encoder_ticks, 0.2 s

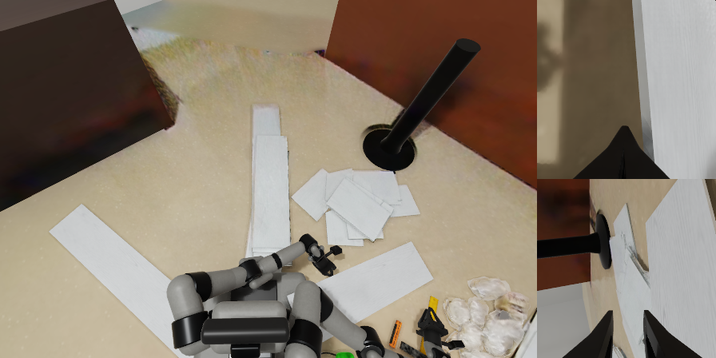R joints 35 54 89 -30 92 77 -27, 24 -728 223, 84 -42 -35, -32 15 -94, 20. L joints -1 -38 -57 -45 21 68 -15, 181 -360 146, -46 -55 -70, -64 -34 69, 0. Camera 34 -36 1331, 49 -3 -87, -2 -100 2
2443,2668,3055,1707,3100,2926,1737,20,2033,1612,1395,1537,2292,2824,1883,0

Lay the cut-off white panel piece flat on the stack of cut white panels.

2472,2637,3030,1666,3098,2947,1690,26,2034,1607,1395,1541,2292,2826,1882,0
